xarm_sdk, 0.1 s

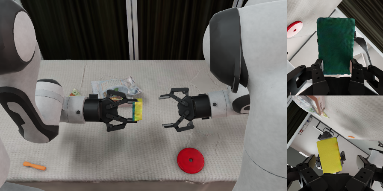R 377 -72 156, -5 98 -20, -82 -15 -55, 85. L 351 21 191, 2 -100 -2, 70 0 71, 47. Camera -112 -25 837, 63 2 -77, 3 -100 0
right.set_servo_cartesian([376.9, -72.0, 156.1, -110.1, 54.1, -13.7])
right.set_gripper_position(846)
left.set_servo_cartesian([351.5, 21.0, 191.2, 91.5, 44.5, 2.4])
left.set_gripper_position(469)

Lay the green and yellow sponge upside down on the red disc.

right.set_servo_cartesian([389.2, -60.7, 157.7, -96.0, 47.7, -2.5])
right.set_gripper_position(850)
left.set_servo_cartesian([353.8, 20.6, 191.2, 89.9, 44.0, 2.3])
left.set_gripper_position(72)
